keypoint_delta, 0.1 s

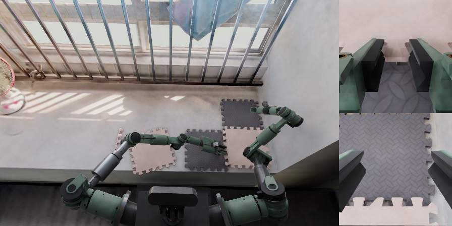R 576 1168 709, 3 84 55, 100 0 -6, 60. L 353 1321 489, 86 51 -5, -6 -1 -100, 24. Camera 1380, -1 86 51, 100 1 0

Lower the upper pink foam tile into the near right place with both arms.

R495500498495498501504499500 L500500500501500524499500476
